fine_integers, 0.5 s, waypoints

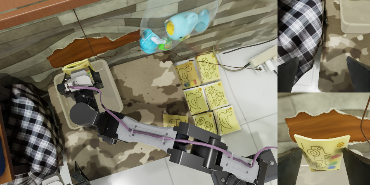R 471 120 139, 100 2 -8, 2 -100 -5, 72. L 196 251 120, 94 7 -35, 8 -100 0, 87. Camera 180 14 948, 20 -7 -98, -31 -95 0
47062,12029,13948,-22694,256,-21014,7203,19566,25117,12044,-25389,-927,-17690,8687

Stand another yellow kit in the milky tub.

47740,12316,10136,-23321,-499,-20750,6862,19575,25116,12067,-25368,-955,-17712,8692
